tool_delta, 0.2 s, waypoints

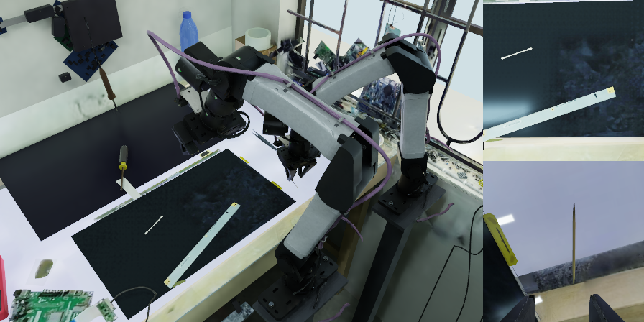R 148 824 848, -2 100 -1, 92 2 40, 30. L -82 575 698, -30 89 34, 76 1 65, 90. Camera 870, 0 67 74, 100 0 0

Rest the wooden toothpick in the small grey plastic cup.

R501504508499500500499
